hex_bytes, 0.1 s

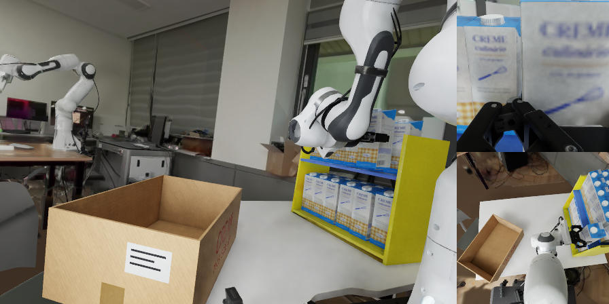R 508 -53 831, 93 -6 37, 37 -1 -93, 68. Camera 359, 1 7 100, 99 -12 0

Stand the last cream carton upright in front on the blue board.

7F67FC8987FD80E7FEA73
